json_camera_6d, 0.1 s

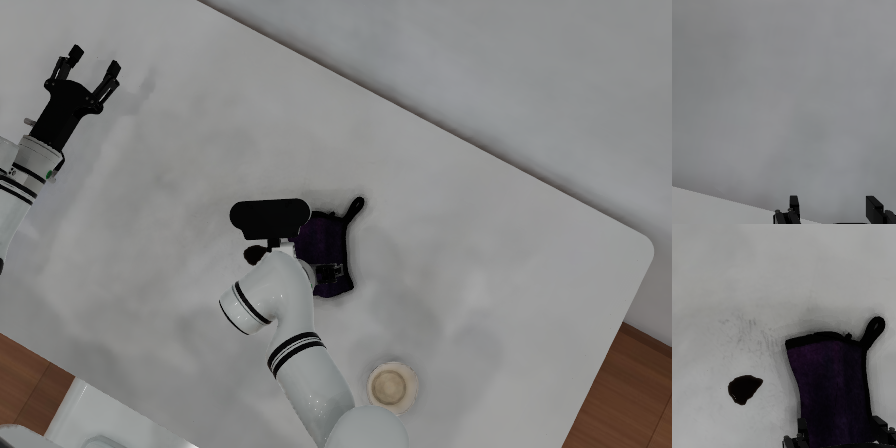R -37 70 1174, 13 -2 99, 99 -11 -13, 61. L -347 -230 1160, 44 -87 22, 88 37 -30, 62. Camera 1219, 0 -18 -98
{"right": {"position": [-0.037, 0.070, 1.174], "rotation": [-0.111, -0.994, -0.006, 0.986, -0.110, -0.129], "gripper": 0.061}, "left": {"position": [-0.347, -0.230, 1.160], "rotation": [-0.176, -0.323, -0.930, 0.880, 0.373, -0.296], "gripper": 0.062}}

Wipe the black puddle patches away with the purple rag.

{"right": {"position": [-0.044, 0.070, 1.185], "rotation": [-0.115, -0.993, 0.016, 0.981, -0.116, -0.154], "gripper": 0.062}, "left": {"position": [-0.347, -0.230, 1.160], "rotation": [-0.176, -0.323, -0.930, 0.880, 0.373, -0.296], "gripper": 0.062}}
